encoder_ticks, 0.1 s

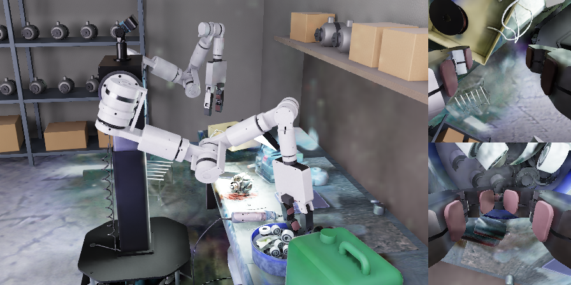R joints 158 -88 -64 -58 156 -111 -48, 618 -559 80, 17 -3 -98, -35 93 -9, 17. L joints -150 -73 113 -105 -69 148 -22, 443 440 259, -8 -2 -100, -65 -76 7, 102. Camera 134 -1829 914, 13 93 -34, 99 -14 0
3848,1048,1315,1392,3821,784,1497,17,347,1219,3331,849,1258,3733,1795,102

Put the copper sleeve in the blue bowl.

3848,1048,1315,1392,3821,784,1497,25,347,1219,3331,849,1258,3733,1795,102
